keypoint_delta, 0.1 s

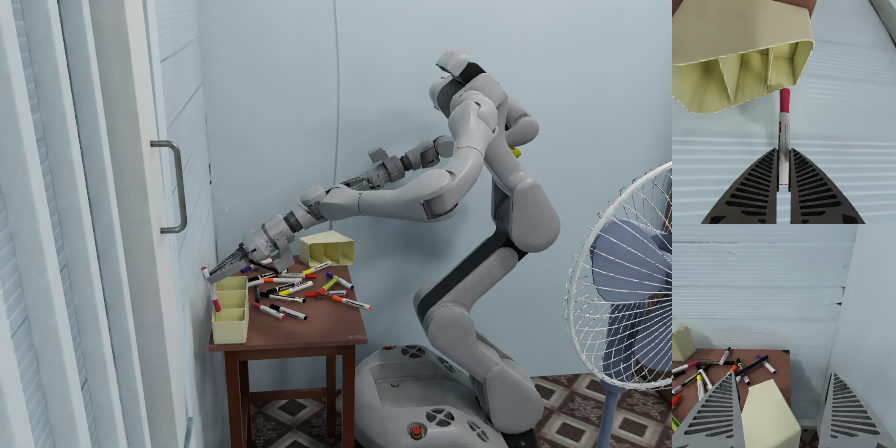R 11 634 2050, -91 40 -11, -12 0 99, 119. L -322 680 1460, -83 51 -24, 26 -2 -96, 14. Camera 870, 0 34 94, 100 0 0

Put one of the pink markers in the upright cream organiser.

R500500500499500504501500496 L508532502498503513505503487
